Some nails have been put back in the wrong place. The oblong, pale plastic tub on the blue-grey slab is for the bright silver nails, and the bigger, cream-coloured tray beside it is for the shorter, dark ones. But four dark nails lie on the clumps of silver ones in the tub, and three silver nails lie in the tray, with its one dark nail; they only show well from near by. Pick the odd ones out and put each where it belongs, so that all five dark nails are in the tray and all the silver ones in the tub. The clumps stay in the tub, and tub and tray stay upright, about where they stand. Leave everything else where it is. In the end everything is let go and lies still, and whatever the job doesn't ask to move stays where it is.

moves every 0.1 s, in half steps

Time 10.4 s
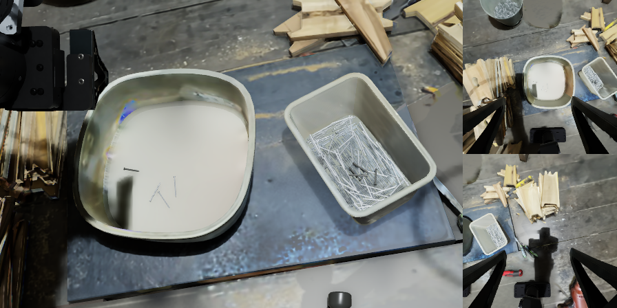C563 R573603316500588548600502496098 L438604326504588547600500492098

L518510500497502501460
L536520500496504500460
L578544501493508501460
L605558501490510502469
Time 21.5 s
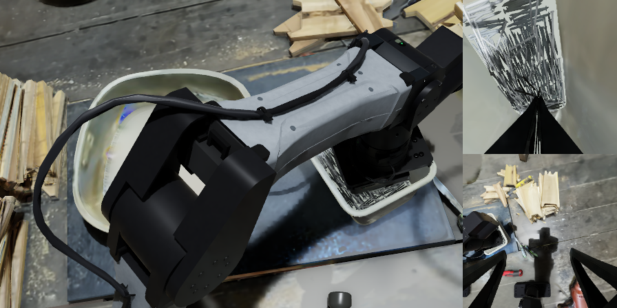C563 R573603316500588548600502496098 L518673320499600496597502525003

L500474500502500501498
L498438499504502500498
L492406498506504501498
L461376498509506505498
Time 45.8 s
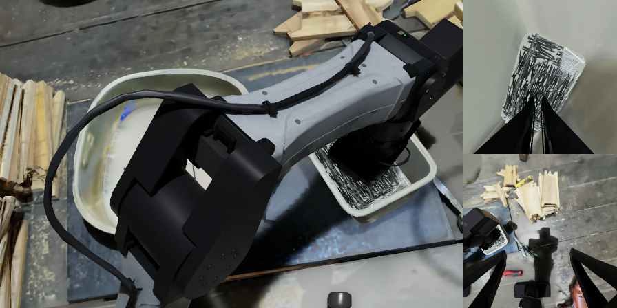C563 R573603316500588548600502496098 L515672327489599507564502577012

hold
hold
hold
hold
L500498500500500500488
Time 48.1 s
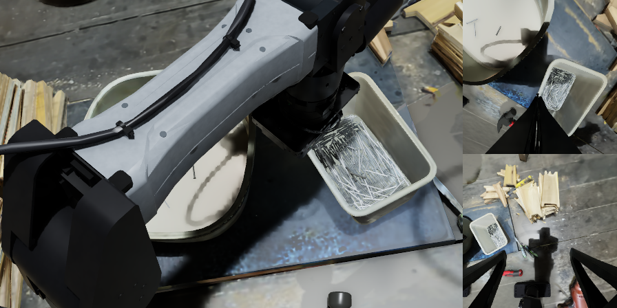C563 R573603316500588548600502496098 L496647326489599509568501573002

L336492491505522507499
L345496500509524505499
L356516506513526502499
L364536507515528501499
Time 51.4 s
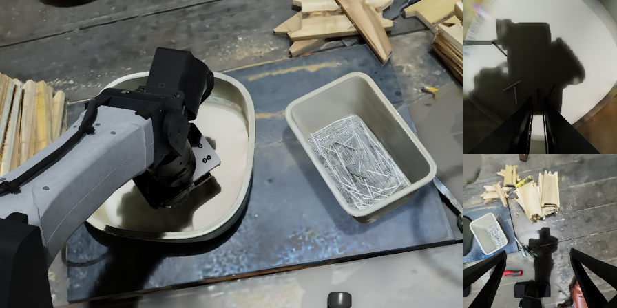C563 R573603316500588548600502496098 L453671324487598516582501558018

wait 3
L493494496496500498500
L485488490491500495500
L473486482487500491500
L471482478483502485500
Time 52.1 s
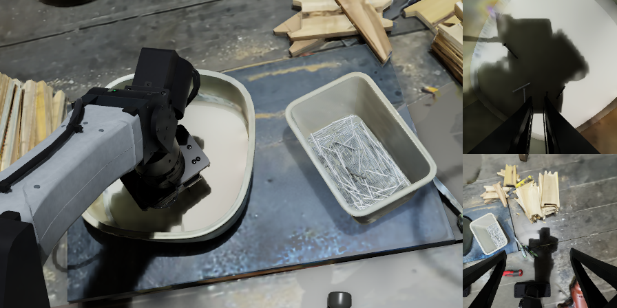C563 R573603316500588548600502496098 L449671322487598512580503559018

L479488480486504484500
L488496483486506484500
L504504488489508486500
L509508496491506487500
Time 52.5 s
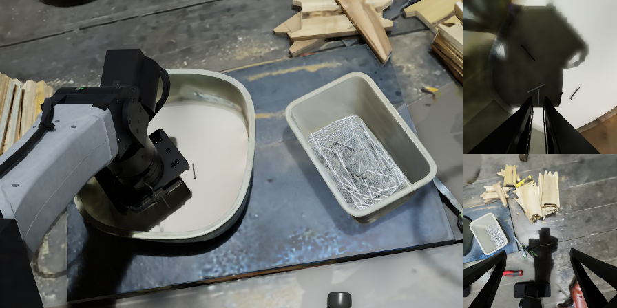C563 R573603316500588548600502496098 L445670320492599506580503559018

L512506499494506490500
L512506499493504492500
L512504499495504493500
L511504501495502493500
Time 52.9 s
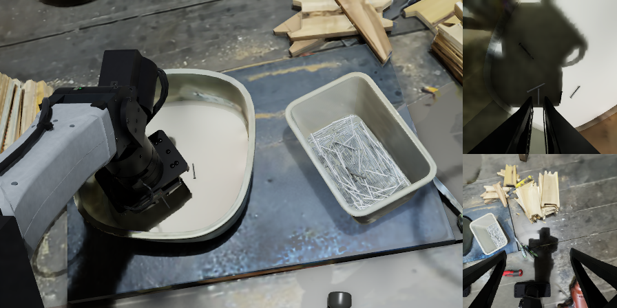C563 R573603316500588548600502496098 L445671320493600506581502558018

L509504500496502494500
L509504500496500494500
L508502502
L505500503
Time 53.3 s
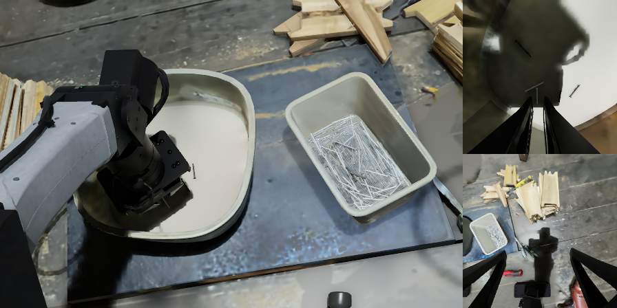C563 R573603316500588548600502496098 L446671320496600504582501558018

L504498502
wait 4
L498502499
L498502499500502500500
L498504499
L498504499
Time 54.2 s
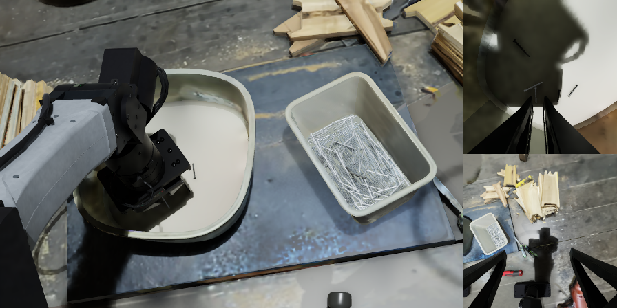C563 R573603316500588548600502496098 L446671320496600504582501558018

L499508497
L499510497
L499512497
L499514497
L500516496
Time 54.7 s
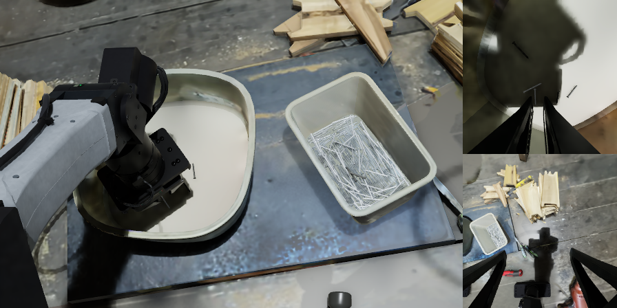C563 R573603316500588548600502496098 L446671320497600505582500557018

L499518493
L499518493
L499516493
L501514494
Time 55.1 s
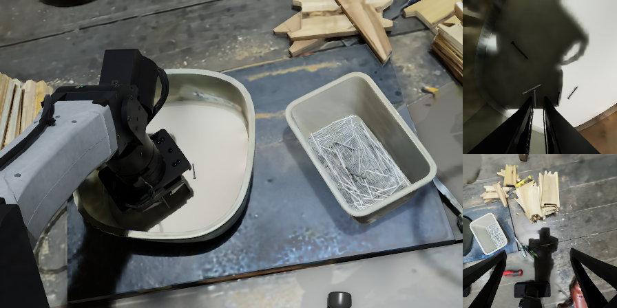C563 R573603316500588548600502496098 L446672321497600505582500557018

L499512493
L499512493
L499510493
L499506497
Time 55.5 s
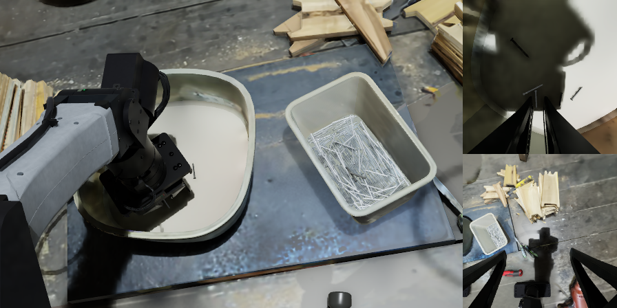C563 R573603316500588548600502496098 L446673320496600504582501557018

hold
hold
hold
hold
hold
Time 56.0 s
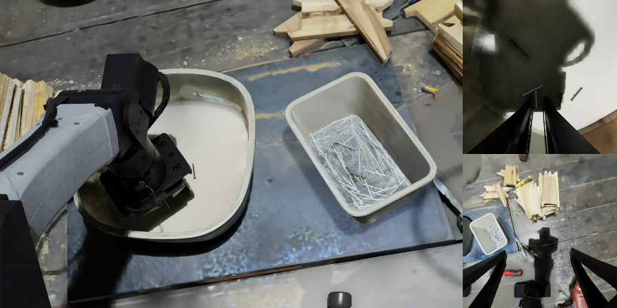C563 R573603316500588548600502496098 L446674320497600504582501557018

L501500498499500502482
L500500500500500500482
L500500500500500500495
hold
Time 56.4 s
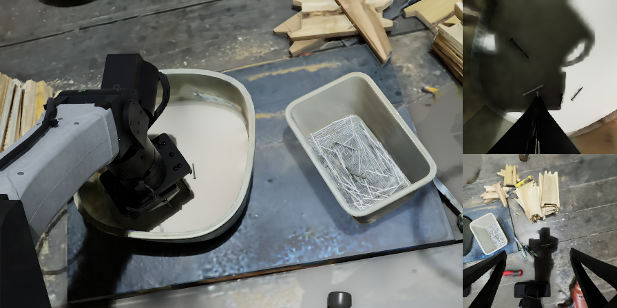C563 R573603316500588548600502496098 L446674320497600504582501557001

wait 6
L500486500500508500500
L500472500500516500500
L504426500503542499500
L506380505508564497500
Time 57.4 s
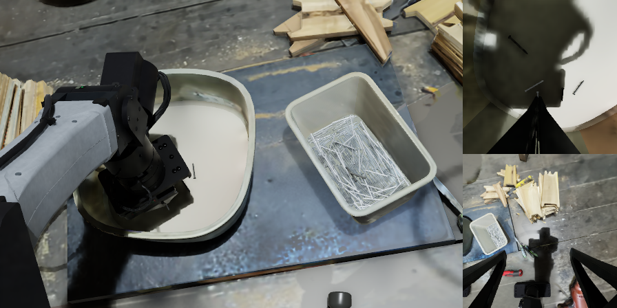C563 R573603316500588548600502496098 L446670319497600502588502548001

L540346509513588493500
L570340499511602492500
L619386482502612492500
L652430469497616492500
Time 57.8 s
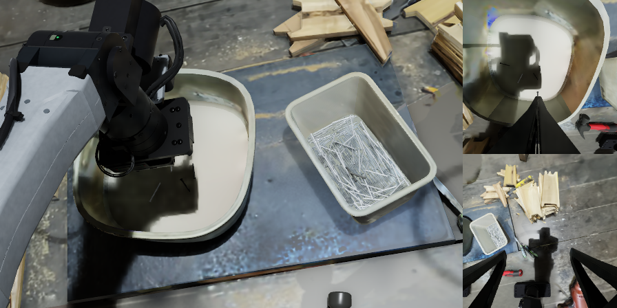C563 R573603316500588548600502496098 L455649324502599512600497508001

L667468466496616491500
L671484477496612491500
L674490489497610487500
L675488495498608486500
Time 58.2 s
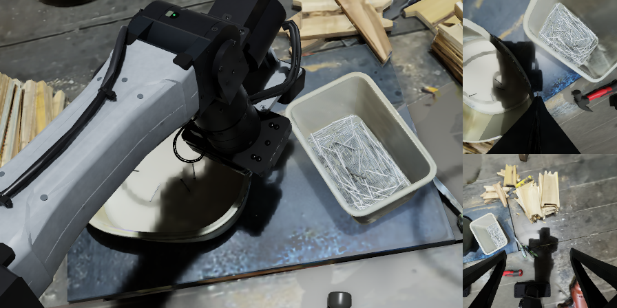C563 R573603316500588548600502496098 L486647319511599503582493444001

L674494496499608484500
L674502494499610484500
L646540491496608485500
L618574488494606486500
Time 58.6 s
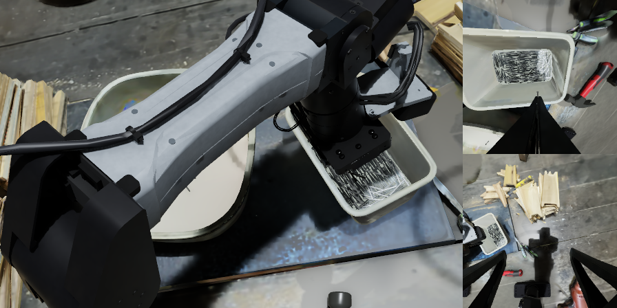C563 R573603316500588548600502496098 L512652319514599493540487409001

L571586489493590487500
L544580498496576487500
L528552503501560485500
L521540499501548485500
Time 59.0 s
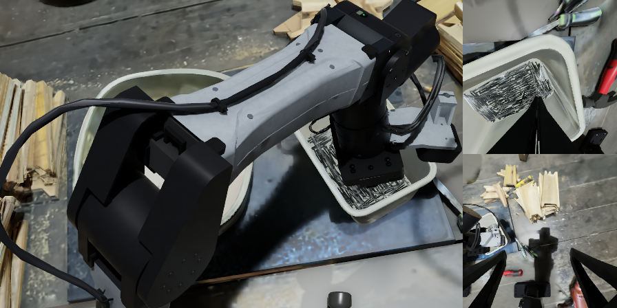C563 R573603316500588548600502496098 L517666318512598484506483402001

L515530496499536488500
L511528496496528489500
L511516496497518492500
L509508496496510494500
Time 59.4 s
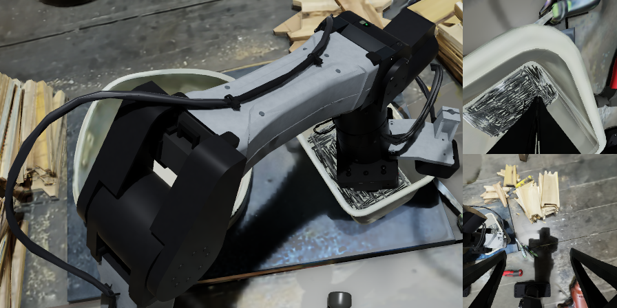C563 R573603316500588548600502496098 L518669318512598483492484402001

L509502496496506494500
L507502495496502496500
L507502495496502496500
L507502495496502496500
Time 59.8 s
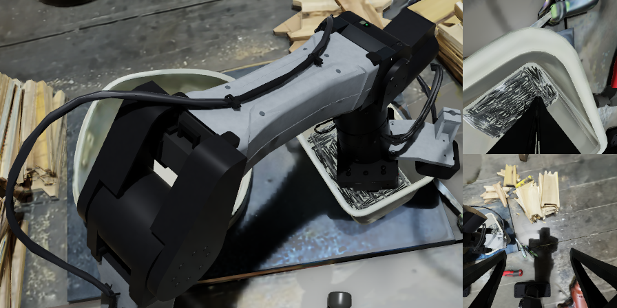C563 R573603316500588548600502496098 L518670318512598483491484402001

L506502496
L504502497
hold
hold
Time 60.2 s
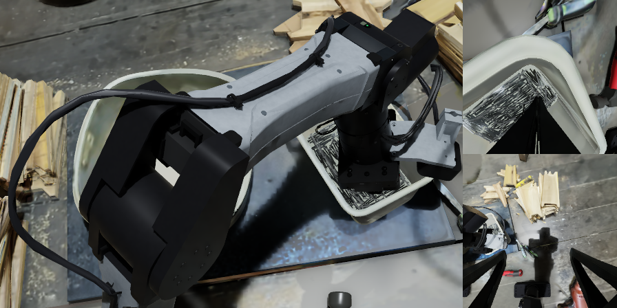C563 R573603316500588548600502496098 L519670318514597481490483402001

hold
hold
L500500500500498500518
L500500500500498500518
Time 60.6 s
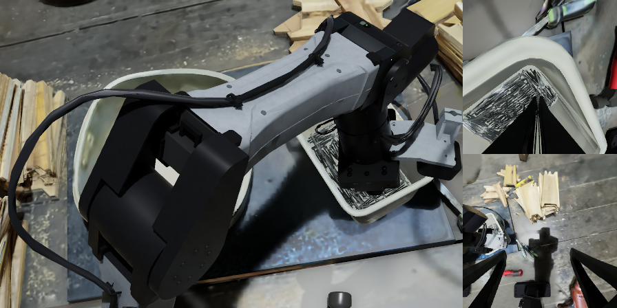C563 R573603316500588548600502496098 L519670318514597481490483402005

L500500500500500500513
hold
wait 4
L495492509507494504500
L490486520516490508500
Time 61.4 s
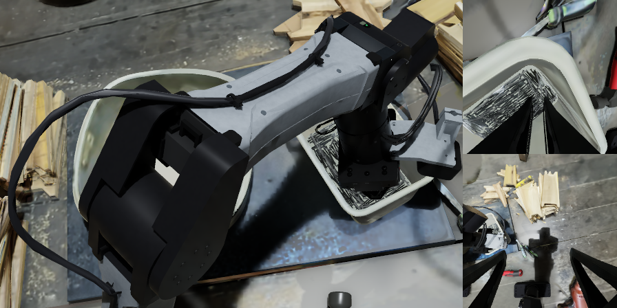C563 R573603316500588548600502496098 L519670318514597482490483402018

L485486530523486512500
L482486540531484514500
L486486537530486511500
L491486531529490508500
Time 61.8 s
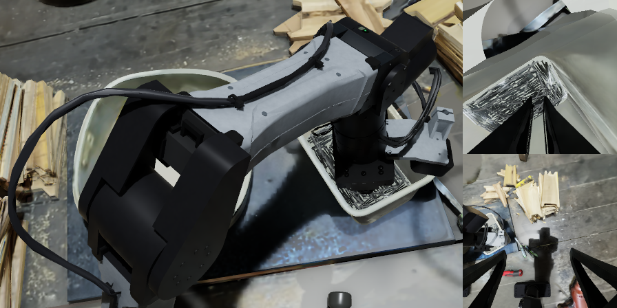C563 R573603316500588548600502496098 L516672321508599488497489401018

L498478526525492504500
L501474521520496501500
L503474517518496500500
L503474513514498498500
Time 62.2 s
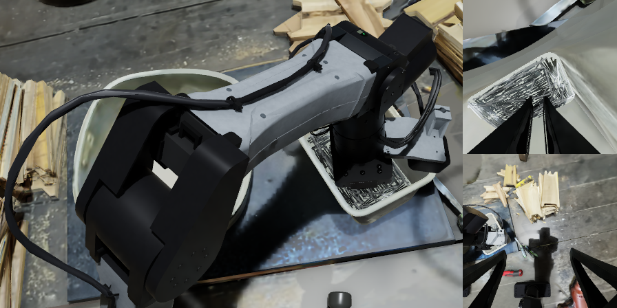C563 R573603316500588548600502496098 L515673323507600494500494400018

L504472511514498498500
L504472511512500499500
L505476507510500498500
L504484504507500499500
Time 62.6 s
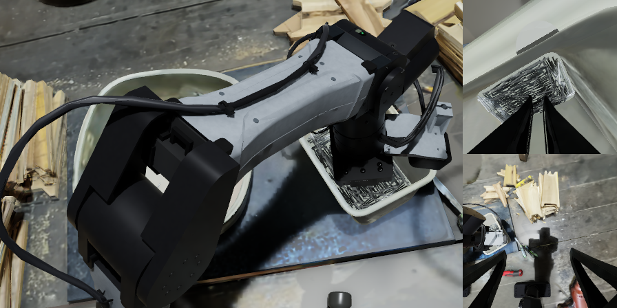C563 R573603316500588548600502496098 L515671324507600498500498400018

L503490504
L501496503
hold
hold
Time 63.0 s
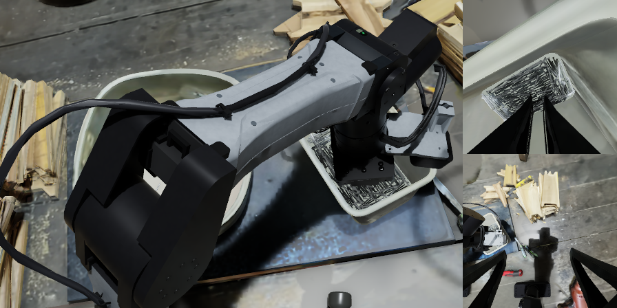C563 R573603316500588548600502496098 L516669324506600500500500400018

L500496504498492499500
L500492509498486499500
L497494514500476500500
L497496519500470500500
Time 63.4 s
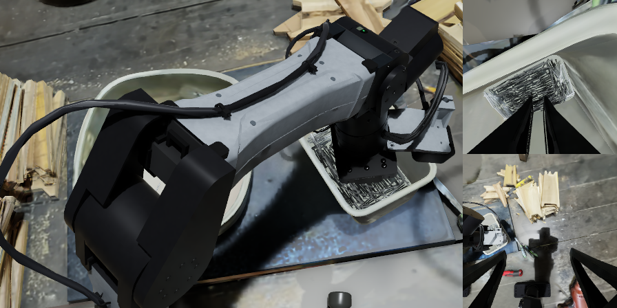C563 R573603316500588548600502496098 L516669325507600500506500400018

L494504517500470500500
L493508519498474499500
L495508515500482500500
L496508512500488500500
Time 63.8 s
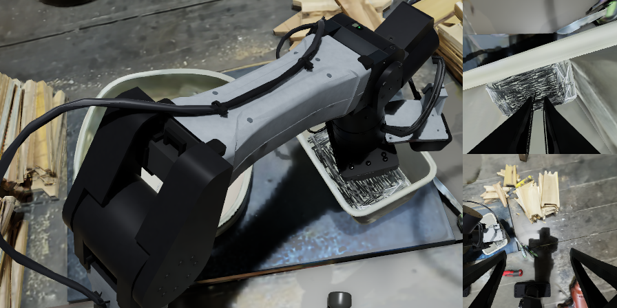C563 R573603316500588548600502496098 L515669326507600502517500401018

L498508508499494502500
L496508507
L496508507
L497508505
L497508505
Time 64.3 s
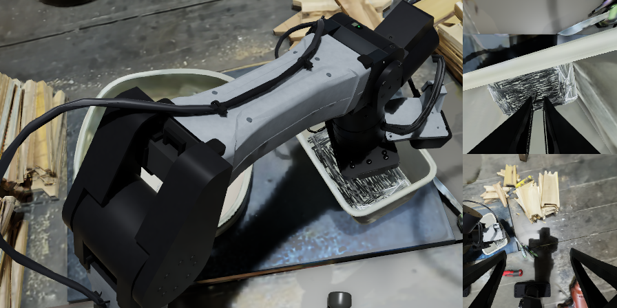C563 R573603316500588548600502496098 L515668327507600502519501402018

L497508505
L496510503
L496512498
L496510496
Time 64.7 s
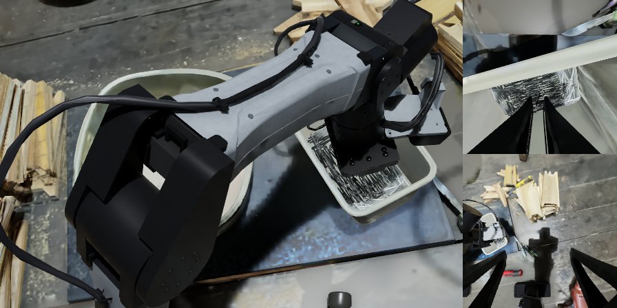C563 R573603316500588548600502496098 L515669328507600502519501402018

L497506496
L497502496
L499502497
hold
L496504498499502497500
L495506497
L495508497
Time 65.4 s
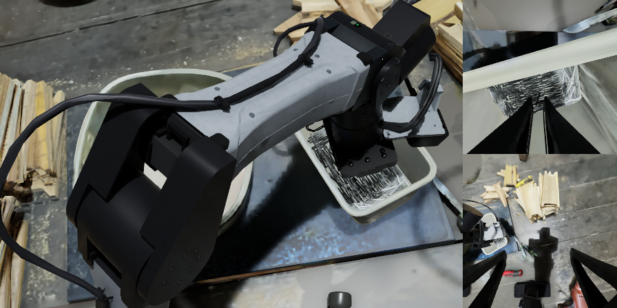C563 R573603316500588548600502496098 L514670327506600501520500402018

L497508496500504496500
L501508498501504494500
L503508499501504494500
L503506499501504494500
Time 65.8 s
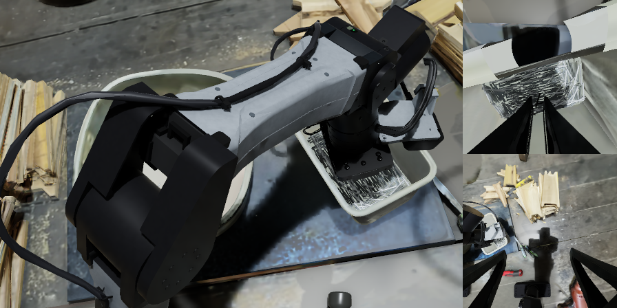C563 R573603316500588548600502496098 L514672327506600501520500402018

L505504498501504494500
L504504496500504496500
L504504496
L504504496
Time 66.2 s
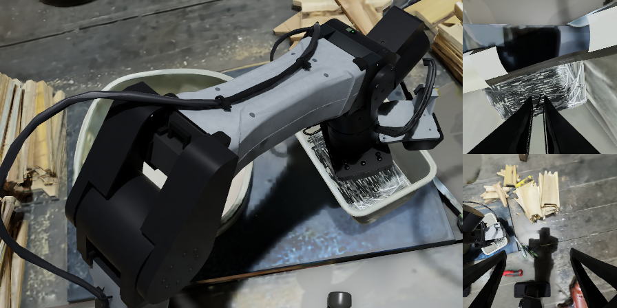C563 R573603316500588548600502496098 L514672328507600502519500402018

L504504496
L503502495
L503504495
L503504495
L503504495
L503502495
L503500495
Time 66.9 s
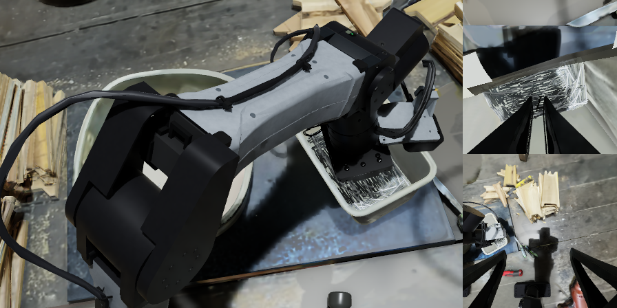C563 R573603316500588548600502496098 L514673328507600502518500402018

L502498496
L503496499
L503496499
L501496498
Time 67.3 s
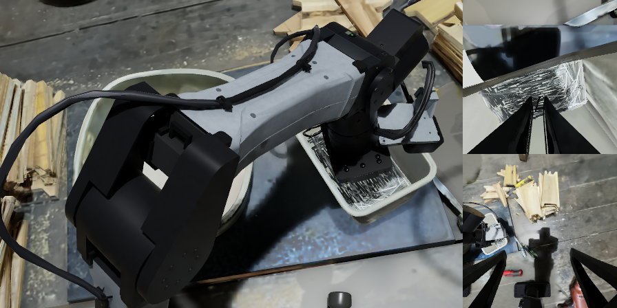C563 R573603316500588548600502496098 L514673327508600501518500402018

L501496498
hold
hold
hold
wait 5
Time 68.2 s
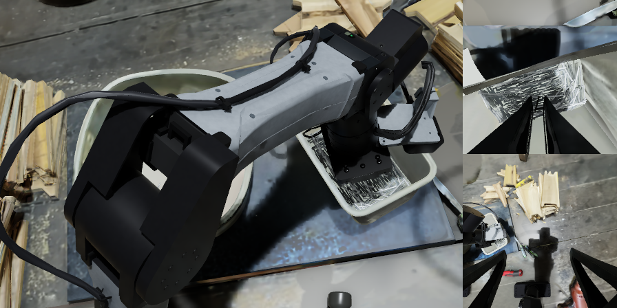C563 R573603316500588548600502496098 L514673327508600501518499402018

L500498500500500500482
L499496502500500500482
L499498502502500501495
hold
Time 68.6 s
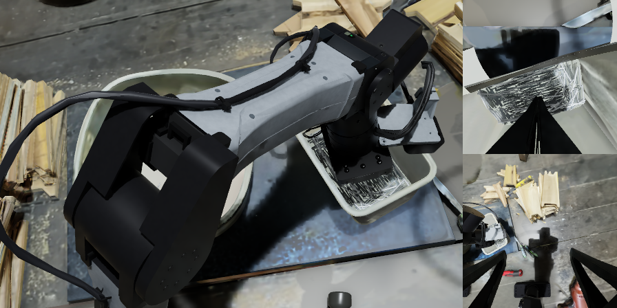C563 R573603316500588548600502496098 L514673327509600501518499402002

hold
hold
hold
hold
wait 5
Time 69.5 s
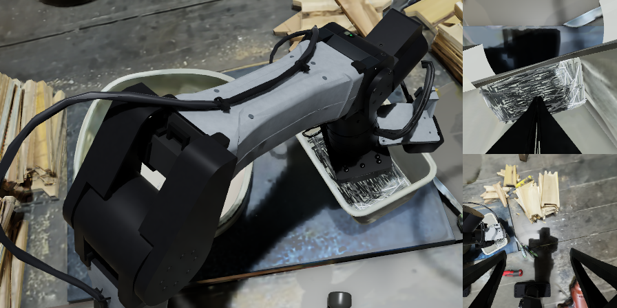C563 R573603316500588548600502496098 L514673327508600501518500402002

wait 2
L503488499499496497499
L503476499499492497499
L503434499499482497499
L504398500500472496499
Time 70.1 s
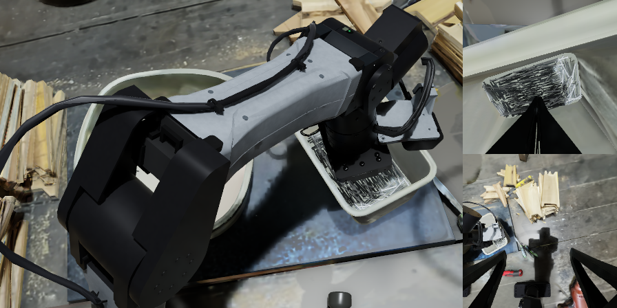C563 R573603316500588548600502496098 L513670327508600501520500402002

L479366503501462494499
L445354497501456494499
L391394485497450496499
L353434484496448498499
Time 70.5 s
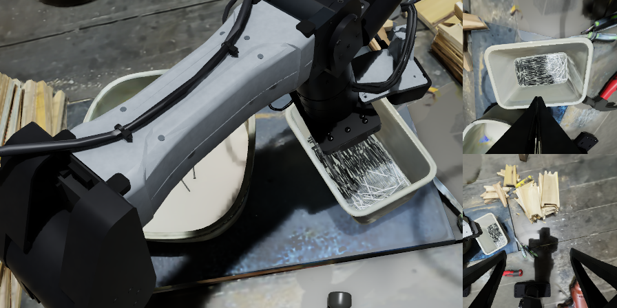C563 R573603316500588548600502496098 L505647328513599509541502409002

L333480480494448499499
L334504479494452499499
L344512486497454496499
L351508489500456496499
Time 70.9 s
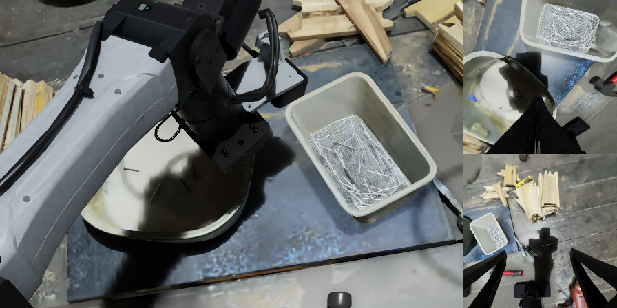C563 R573603316500588548600502496098 L475645323509599510566501425002

L359524496504458493499
L365542497505462491499
L400580499505466491499
L434602507506472492499
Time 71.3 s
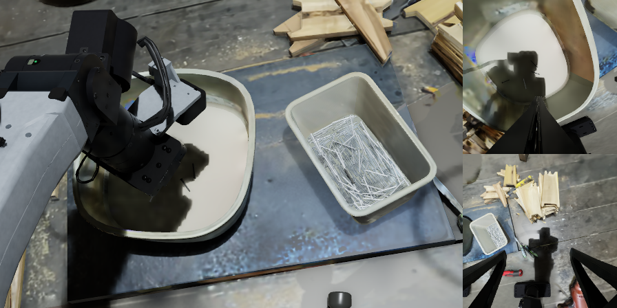C563 R573603316500588548600502496098 L451653319507599512583500445002

L473600518509478491499
L494584529513482493499
L502560537515484492499
L505550534513484493499
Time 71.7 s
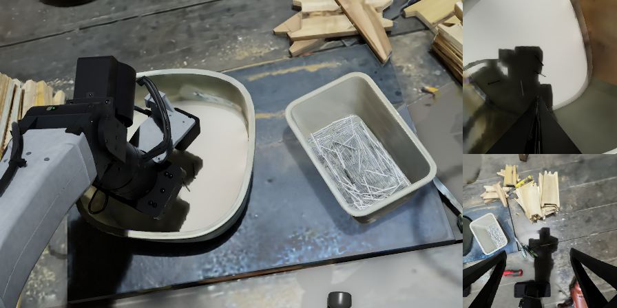C563 R573603316500588548600502496098 L449666319507599515587501451002

L504540527507486495499
L504534522503488495499
L504524518503492495499
L504518513500494496499
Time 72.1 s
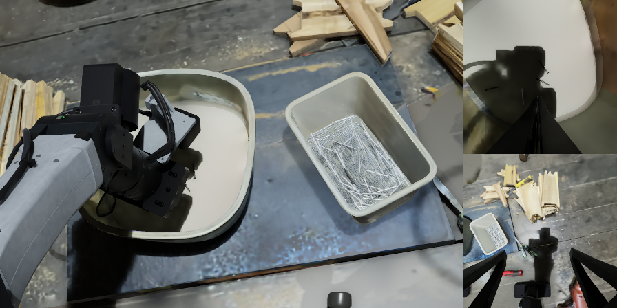C563 R573603316500588548600502496098 L449669321507598518589502455002

L505514507
L504512506
L504514504
L504514504
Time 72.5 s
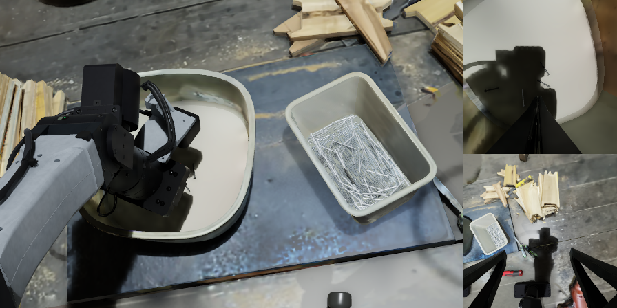C563 R573603316500588548600502496098 L449670321507598519590502456002

L505510503
L504506502
hold
hold
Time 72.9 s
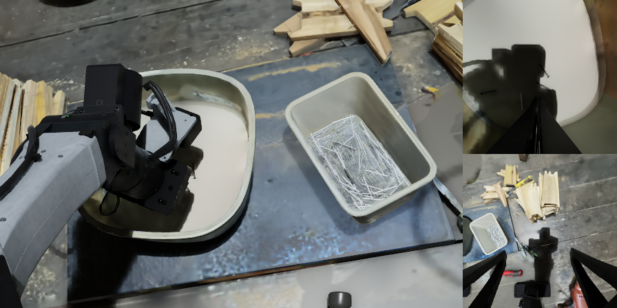C563 R573603316500588548600502496098 L450671322509598518590500457002

hold
hold
hold
L498500499500500500517
L498500499500500500517
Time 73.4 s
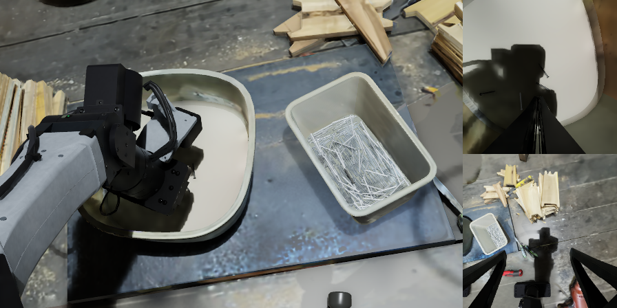C563 R573603316500588548600502496098 L450671322509598518590500457012

L498500499500500500513
hold
hold
hold
